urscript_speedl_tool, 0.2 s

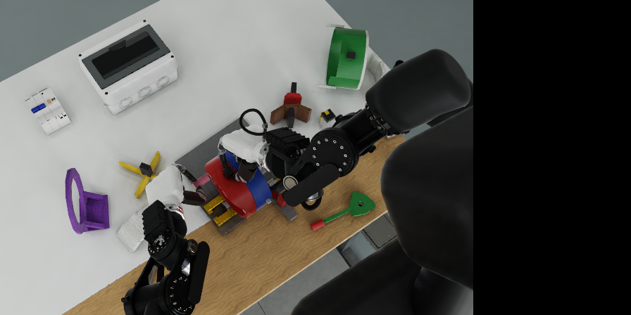R -13 993 429, -58 68 -44, -63 -2 78, 14, tips -110 118 150, -123 159 165, -106 114 121, -122 112 104, -143 110 95. L -82 1076 439, 67 58 46, -59 3 81, 13, tips 48 118 186, 51 168 196, 52 125 145, 71 130 131, 93 133 126. Camera 1173, 0 91 42, 100 0 0

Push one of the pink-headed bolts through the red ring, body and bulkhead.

speedl(in_tool([0.000, 0.000, 0.000, 0.00, 0.00, 0.00]), a=5) # right
rq_move(255) # right
set_thumb([0.000, 0.000, 0.000]) # right
set_index([0.000, 0.000, 0.000]) # right
set_middle([0.000, 0.000, 0.000]) # right
set_ring([0.000, 0.000, 0.000]) # right
set_little([0.000, 0.000, 0.000]) # right
speedl(in_tool([0.001, 0.000, 0.014, 0.00, 0.00, 0.00]), a=5) # left
rq_move(245) # left
set_thumb([0.000, 0.000, 0.000]) # left
set_index([0.000, 0.000, 0.000]) # left
set_middle([0.000, 0.000, 0.000]) # left
set_ring([0.000, 0.000, 0.000]) # left
set_little([0.000, 0.000, 0.000]) # left
